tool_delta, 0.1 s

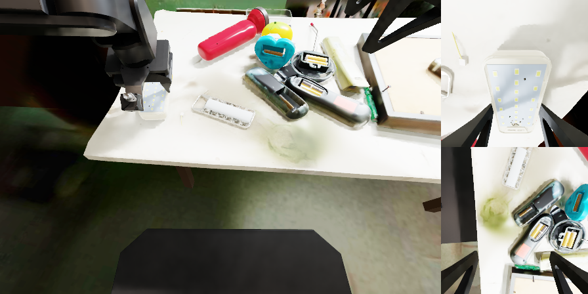R 181 133 261, -27 96 3, 8 0 100, 84. L -140 291 319, -1 98 21, -100 0 -4, 55. Base. Camera 326, 0 86 51, 100 0 0

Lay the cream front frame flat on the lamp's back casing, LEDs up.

R500500500500500500501 L500499500500500501515
